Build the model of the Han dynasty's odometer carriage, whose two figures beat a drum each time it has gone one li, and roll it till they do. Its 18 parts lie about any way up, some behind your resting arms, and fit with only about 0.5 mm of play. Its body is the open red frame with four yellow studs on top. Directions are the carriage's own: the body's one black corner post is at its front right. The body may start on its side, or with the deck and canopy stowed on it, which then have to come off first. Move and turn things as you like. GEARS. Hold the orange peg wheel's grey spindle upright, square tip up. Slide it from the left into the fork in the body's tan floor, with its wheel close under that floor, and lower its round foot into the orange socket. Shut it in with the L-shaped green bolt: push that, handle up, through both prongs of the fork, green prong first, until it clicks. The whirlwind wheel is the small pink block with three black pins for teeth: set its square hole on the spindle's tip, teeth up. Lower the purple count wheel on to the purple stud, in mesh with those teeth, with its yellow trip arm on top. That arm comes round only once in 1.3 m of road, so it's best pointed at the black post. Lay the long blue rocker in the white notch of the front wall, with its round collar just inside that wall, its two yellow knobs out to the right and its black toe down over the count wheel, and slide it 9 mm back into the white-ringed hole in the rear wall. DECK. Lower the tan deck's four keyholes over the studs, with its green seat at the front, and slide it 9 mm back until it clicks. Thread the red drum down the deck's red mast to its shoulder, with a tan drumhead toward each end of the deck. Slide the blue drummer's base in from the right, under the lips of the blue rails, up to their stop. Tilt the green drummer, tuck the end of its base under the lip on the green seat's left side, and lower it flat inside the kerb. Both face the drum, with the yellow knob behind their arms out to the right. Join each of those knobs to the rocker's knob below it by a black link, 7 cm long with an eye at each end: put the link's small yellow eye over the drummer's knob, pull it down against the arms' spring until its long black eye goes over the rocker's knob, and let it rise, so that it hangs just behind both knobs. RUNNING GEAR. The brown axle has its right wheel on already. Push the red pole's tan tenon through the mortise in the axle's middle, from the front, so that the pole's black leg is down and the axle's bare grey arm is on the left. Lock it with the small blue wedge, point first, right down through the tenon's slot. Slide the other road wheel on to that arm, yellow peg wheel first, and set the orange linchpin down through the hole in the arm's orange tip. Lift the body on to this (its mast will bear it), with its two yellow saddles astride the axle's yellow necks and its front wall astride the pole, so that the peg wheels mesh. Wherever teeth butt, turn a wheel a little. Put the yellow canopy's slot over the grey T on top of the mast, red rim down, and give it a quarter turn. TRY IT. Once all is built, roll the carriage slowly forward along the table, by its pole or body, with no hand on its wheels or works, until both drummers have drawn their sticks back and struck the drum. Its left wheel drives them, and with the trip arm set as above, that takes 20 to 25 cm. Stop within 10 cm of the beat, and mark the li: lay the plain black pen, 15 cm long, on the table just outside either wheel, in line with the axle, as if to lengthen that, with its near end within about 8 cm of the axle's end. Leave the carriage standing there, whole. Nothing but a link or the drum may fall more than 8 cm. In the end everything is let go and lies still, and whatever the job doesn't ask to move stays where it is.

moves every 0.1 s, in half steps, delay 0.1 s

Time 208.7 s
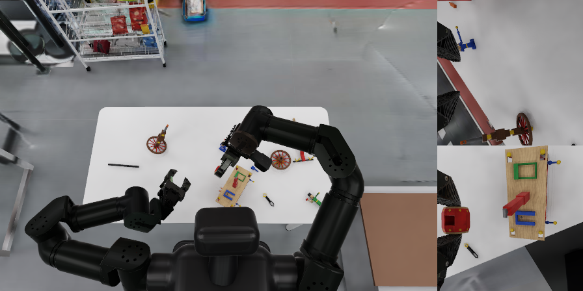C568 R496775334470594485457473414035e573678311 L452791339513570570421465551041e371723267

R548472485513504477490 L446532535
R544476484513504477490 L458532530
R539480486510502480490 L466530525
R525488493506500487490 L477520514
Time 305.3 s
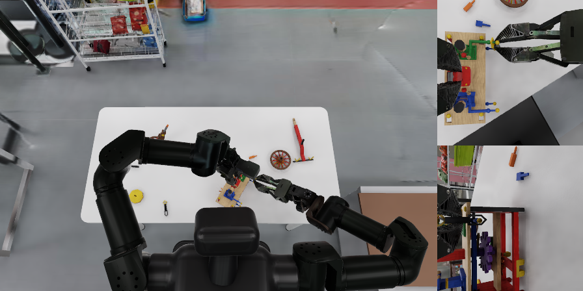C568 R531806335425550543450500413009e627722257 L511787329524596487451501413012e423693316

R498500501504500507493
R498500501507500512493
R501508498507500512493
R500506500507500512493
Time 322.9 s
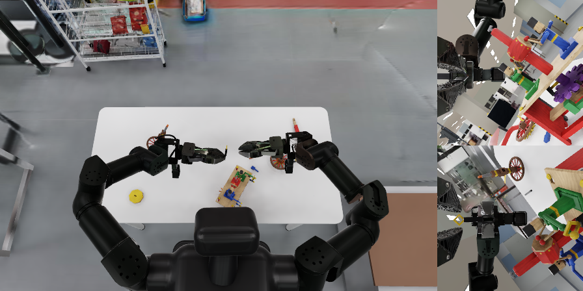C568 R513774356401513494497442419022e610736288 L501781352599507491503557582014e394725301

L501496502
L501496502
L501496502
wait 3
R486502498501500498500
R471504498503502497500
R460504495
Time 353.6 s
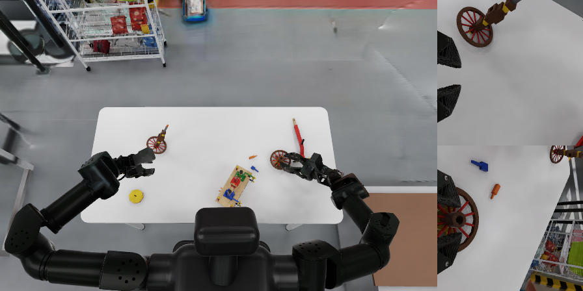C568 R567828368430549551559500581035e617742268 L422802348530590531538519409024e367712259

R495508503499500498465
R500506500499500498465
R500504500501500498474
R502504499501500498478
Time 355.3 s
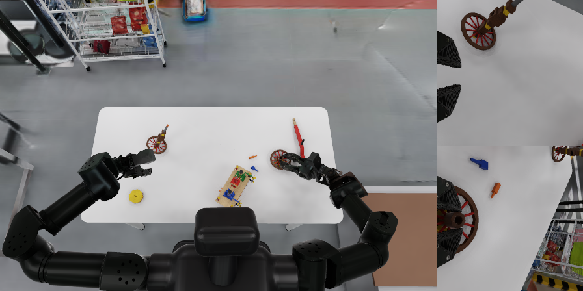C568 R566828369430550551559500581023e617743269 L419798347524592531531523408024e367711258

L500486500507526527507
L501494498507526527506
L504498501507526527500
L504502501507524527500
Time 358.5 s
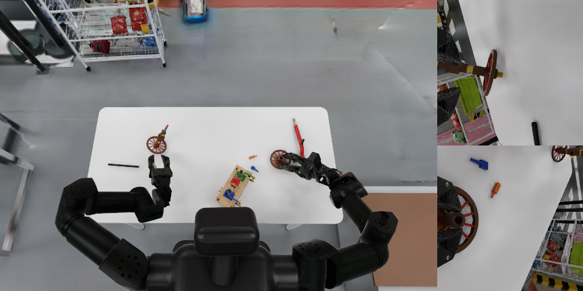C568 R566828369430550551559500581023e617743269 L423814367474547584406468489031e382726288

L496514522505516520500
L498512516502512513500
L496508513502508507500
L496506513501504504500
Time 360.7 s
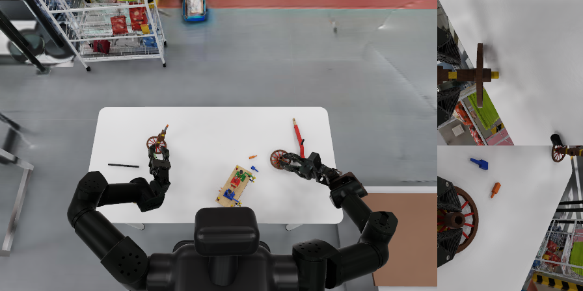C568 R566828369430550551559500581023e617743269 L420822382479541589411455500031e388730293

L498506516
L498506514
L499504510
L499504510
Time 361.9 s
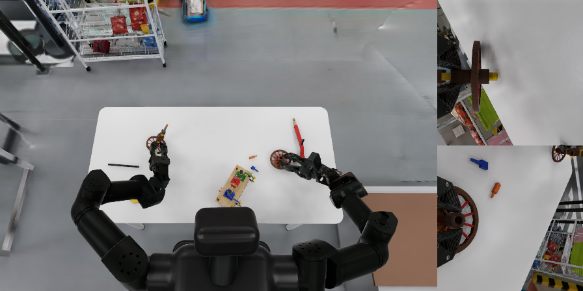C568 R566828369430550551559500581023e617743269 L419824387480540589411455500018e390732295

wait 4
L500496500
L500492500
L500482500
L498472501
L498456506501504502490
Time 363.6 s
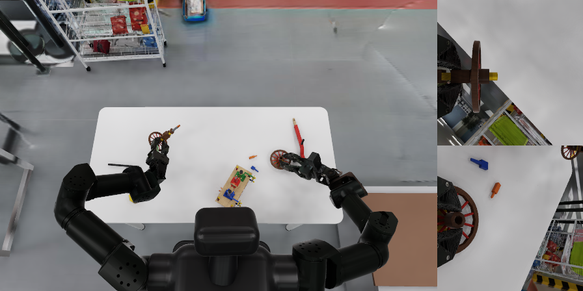C568 R566828369430550551559500581023e617743269 L427811385496547588429437531018e384715294

L526480503493528523490
L530480504493528523490
L532484505494528521490
L530484504494528521490
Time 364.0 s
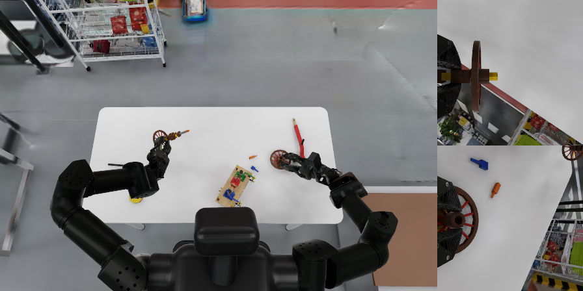C568 R566828369430550551559500581023e617743269 L432809385506554584449429549018e385709295

L530488504493530523490
L532488505493530523490
L530488504493528523490
L530490504493530523490
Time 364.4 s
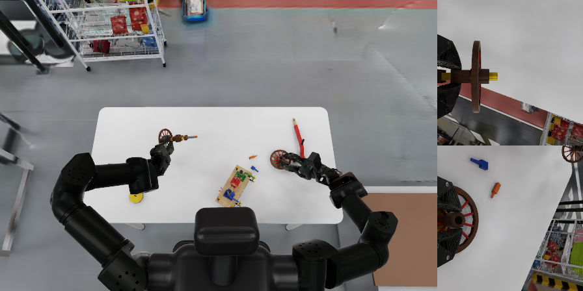C568 R566828369430550551559500581023e617743269 L439809384515562577475427564018e389702299

L530490504493530523490
L528492504493528523490
L530494504496530522490e526474518
L530496504494530521490e529476517
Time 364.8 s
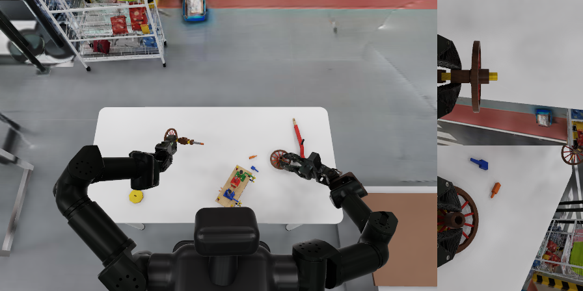C568 R566828369430550551559500581023e617743269 L446809383521569569502429571018e395696303

L528498504493528523490
L531494507495530524490
L529496506493530523490
L527500506493528523490
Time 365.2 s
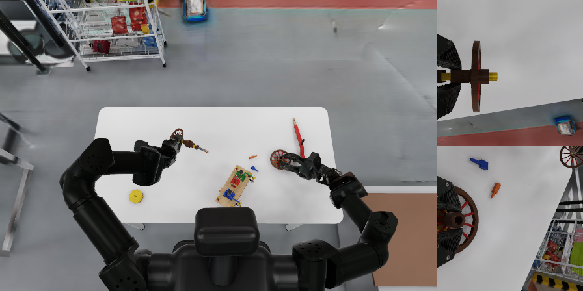C568 R566828369430550551559500581023e617743269 L451811383522576561525436572018e402691306

L529500508494528521490
L530502504493530523490
L525502507493530523490
L527504506493530523490
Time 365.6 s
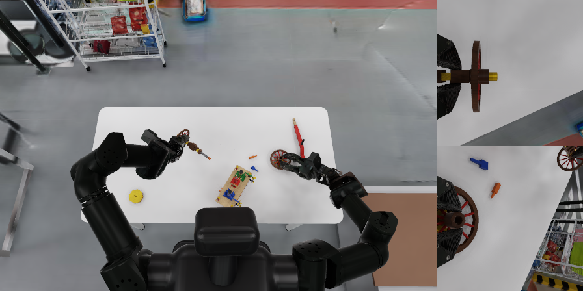C568 R566828369430550551559500581023e617743269 L457813382520585549553448567018e412687311

L525506507493528523490
L527510506494528521490
L526514505494530521490
L520520504493526519490e523518513
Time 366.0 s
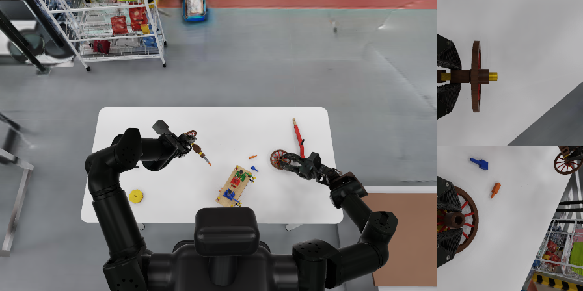C568 R566828369430550551559500581023e617743269 L462815382516589542571460558018e421686314

L515518504493522517490e516522511
L513518506497512510490
L513516506501506504490
L508516502
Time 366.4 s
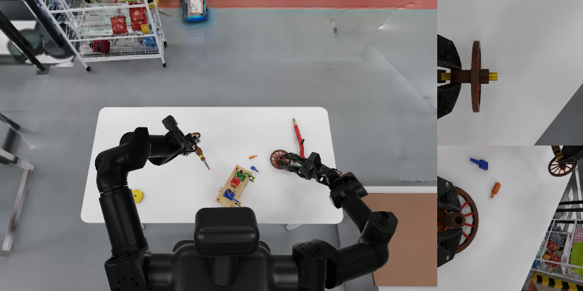C568 R566828369430550551559500581023e617743269 L464820382511593536582471550018e425690316

L505508504500502500490
L505506506
L502506507
L503508503
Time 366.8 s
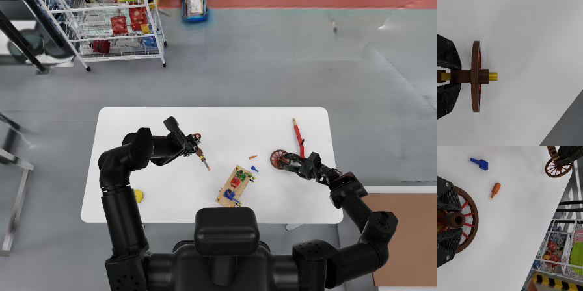C568 R566828369430550551559500581023e617743269 L464823382511593536582471549018e426692317

L505506504
L505506504
L503502505e492508500
L503498505e492504500
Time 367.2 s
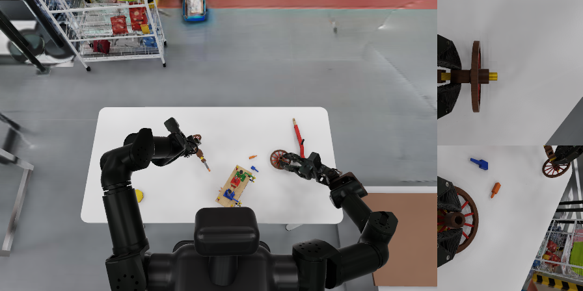C568 R566828369430550551559500581023e617743269 L464825382511593535582471549018e427694317

L503494505
L503494505
L503496505
L501496504
L501496504
L501496502
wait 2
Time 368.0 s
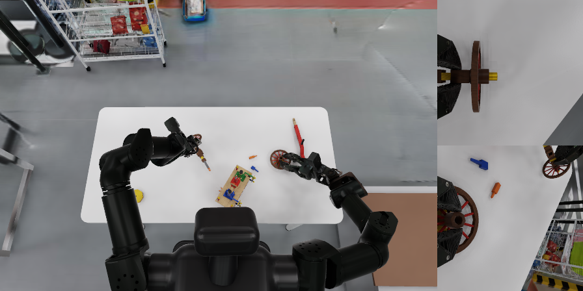C568 R566828369430550551559500581023e617742269 L465824382511593536582471549018e426694317

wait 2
R500496500
R500490500
R500480500
R499470502
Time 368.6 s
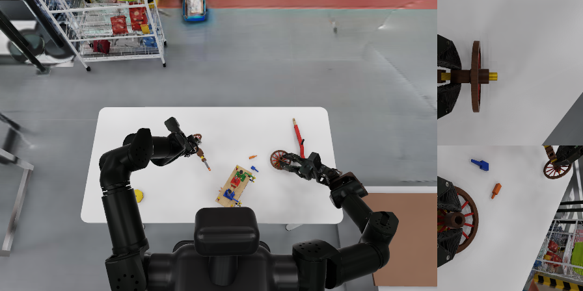C568 R566828367430552550558501581023e618741268 L465824382511593536582471549018e426694317

R492456512505496497490
R484444520507492496490
R471442527513482489490
R462446531516476482490
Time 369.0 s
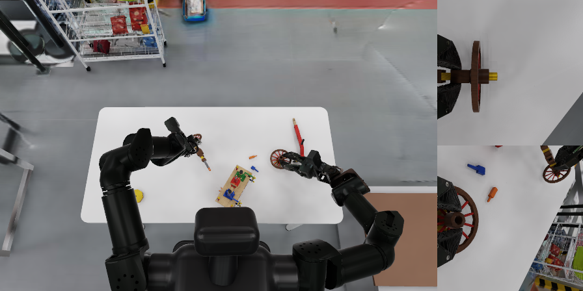C568 R564822368430555546553496585023e619737269 L465824382511593536582471549018e426694317

R455450533516474480490
R447452533518472480490
R446456530516470480490
R444458528516470480490
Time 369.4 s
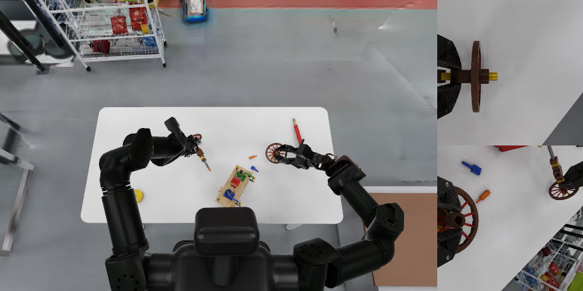C568 R557817372432562539537482591023e619735273 L465824382511593536582471549018e426694317

R444460528516472480490
R442464521516472480490
R441464518516470480490
R443466517514470479490e479506529
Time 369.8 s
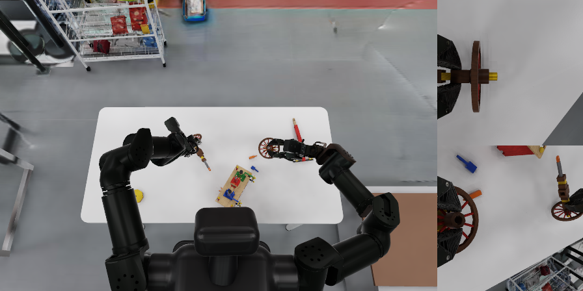C568 R547812376437571531511468594023e615735280 L465824382511593536582471549018e426694317

R443468517514470479490e479508531
R442466514516472480490
R445468511516472480490
R444470507514470479490
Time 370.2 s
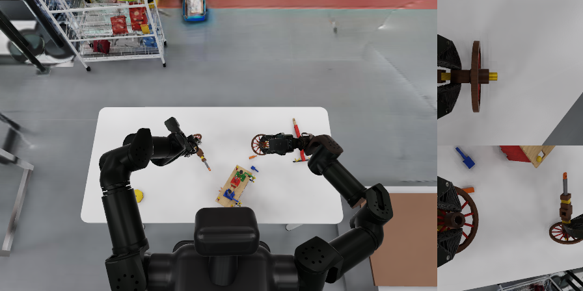C568 R538809378443578526489461591023e612735285 L465824382511593536582471549018e426694317

R444474505514470479490
R445472503514470479490
R449474498514470479490
R447474497514470479490
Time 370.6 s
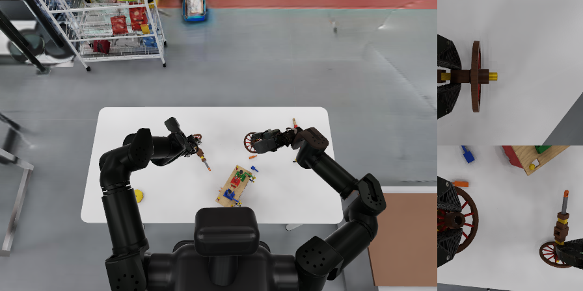C568 R529807378452585523464457583023e607734292 L465824382511593536582471549018e426694317

R448478493514470479490
R448476491514470479490
R451478488515470477490
R451478488515468477490e469500527
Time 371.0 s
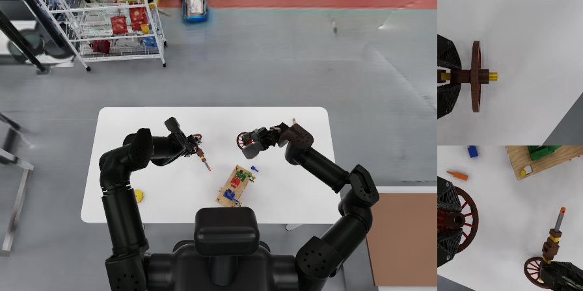C568 R521804376462590522442458570023e603732298 L465824382511593536582471549018e426694317

R467484493508480488490e481504515
R469484493507484491490
R474486490508482488490
R466484488510480488490
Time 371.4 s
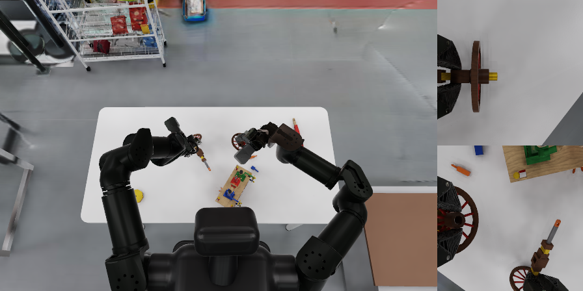C568 R516803375470593523428462559023e599732301 L465824382511593536582471549018e426694317

R479488494506488493490
R483488493504490495490
R483488493504488493490
R479488492506488493490
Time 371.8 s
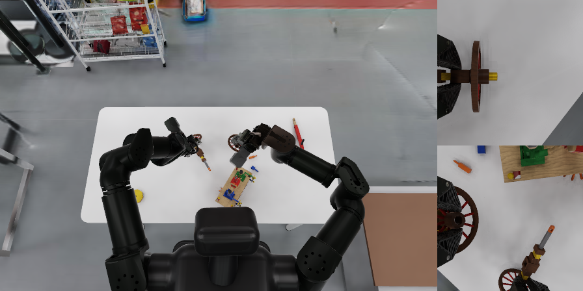C568 R512802373474594524422465551023e596731303 L465824382511593536582471549018e426694317

R481490493506488493490
R483490493504488493490
R481488493504488493490
R487488496503492497490
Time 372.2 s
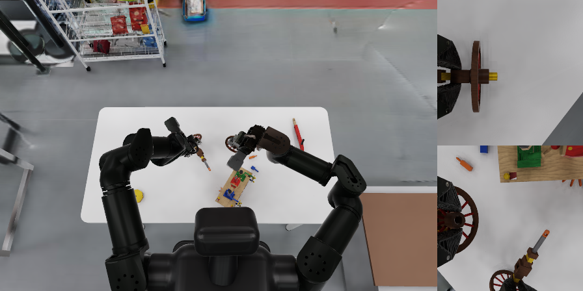C568 R510802371478594525416468545023e594730305 L465824382511593536582471549018e426694317

R490490497
R496492499
R496492499
R496492501
R496492501
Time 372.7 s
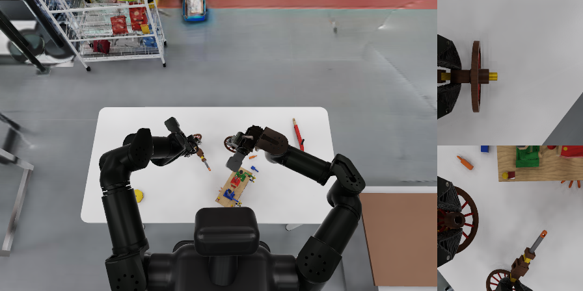C568 R509801371478594525415469543023e594730305 L465824382511593536582471549018e426694317

R498494501
R498496501
hold
hold
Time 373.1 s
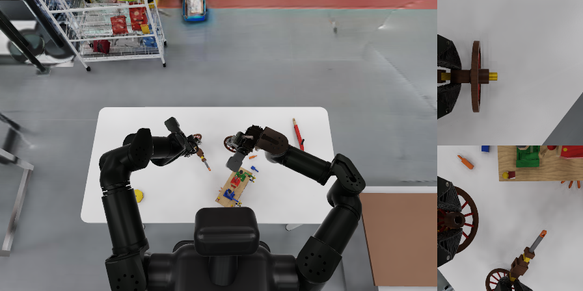C568 R509801371478594525415469542023e593730306 L465824382511593536582471549018e426694317

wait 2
R487498488505488489490
R473494478512478481490
R461494468513472477490
R466496467511472476490
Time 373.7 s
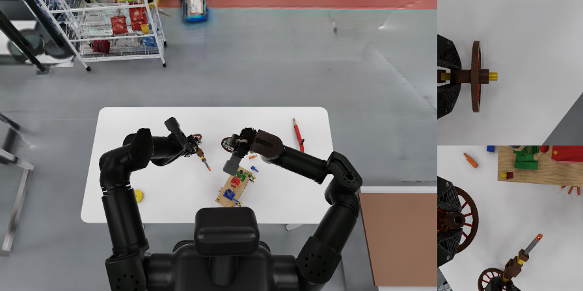C568 R505799369484595528409475532023e591729308 L465824382511593536582471549018e426694317

R466498467513470477490
R468498466514470475490
R470500460514472475490
R469498462513472477490
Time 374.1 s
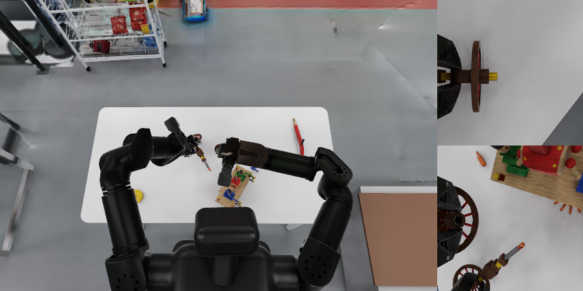C568 R499799362495594535401490512023e584727312 L465824382511593536582471549018e426694317

R472502459511472476490
R474500459513472477490
R473504455513470477490
R476504454512470474490
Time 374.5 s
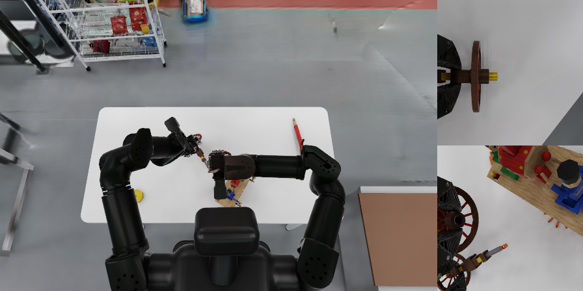C568 R494798354503590543401507492023e576725315 L465824382511593536582471549018e426694317

R478506452512472474490
R478506452513472477490
R481512451513470477490
R481514449513470477490
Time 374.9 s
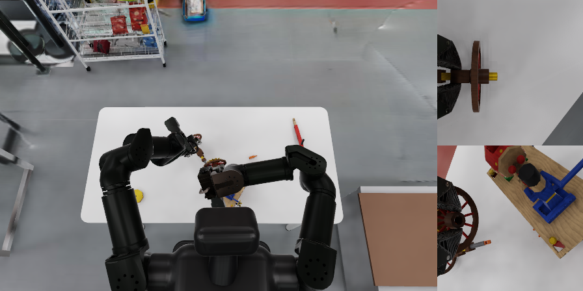C568 R490799345509585552407525474023e567724318 L465824382511593536582471549018e426694317

R485518450511472476490e443482511
R487520451511472476490e439480510
R493530459513474477490
R495544459510476478490
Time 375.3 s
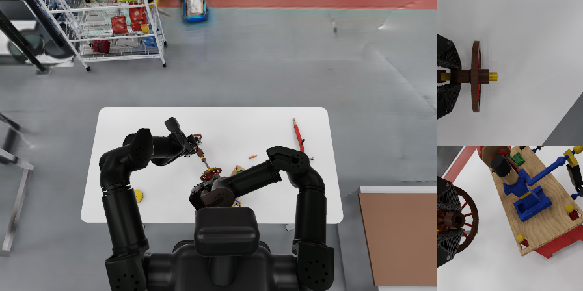C568 R486802335511578561419543460023e557723319 L465824382511593536582471549018e426694317

R504560485506486487490
R507566510501496496490
R511544513
R508534517
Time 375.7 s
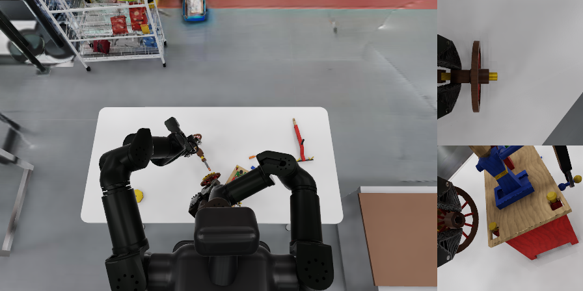C568 R487812334512575565426550455023e552726318 L465824382511593536582471549018e426694317

R505534524
R509528519
R506524514
R504524514e508524494
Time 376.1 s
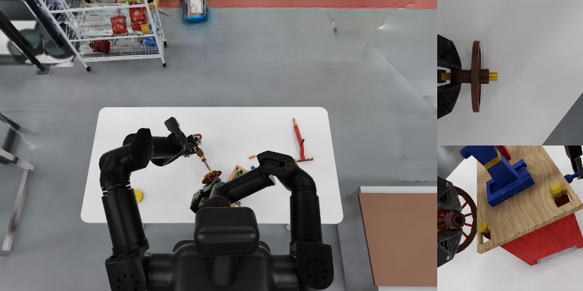C568 R487817338512575565426550455023e552728318 L465824382511593536582471549018e426694317

R506524514e510526493
R505514506
R502510507
R502512509
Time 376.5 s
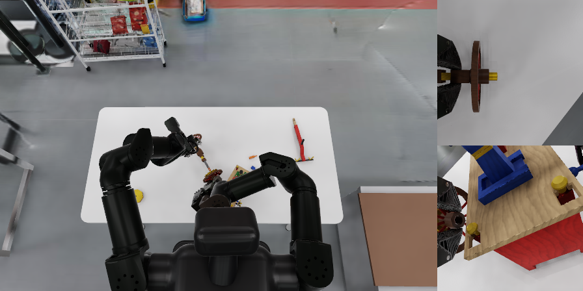C568 R488821340512575565426550455023e553731317 L465824382511593536582471549018e426694317

R504514509
R503514505e509522492
R503514505e510524493
R505514506
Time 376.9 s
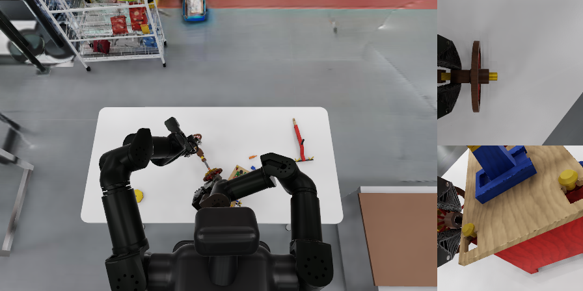C568 R488823342512575565426551455023e554732316 L465824382511593536582471549018e426694317

R503508505
R501506502
R500504500
R501504498
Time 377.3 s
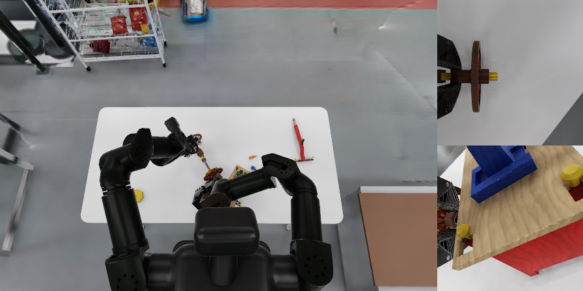C568 R489824343512575565426550455023e554734316 L465824382511593536582471549018e426694317

R501504498
R501504498
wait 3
R501502496
R500504492
R500504494
hold
hold
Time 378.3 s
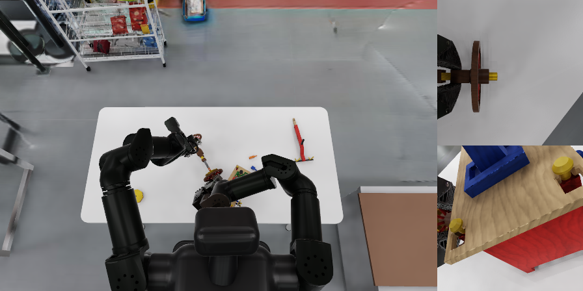C568 R489825342512575565426550455023e554735316 L465824382511593536582471549018e426694317

hold
R497498503
R493500509
R492500512
R492498512
R490496514e501512496
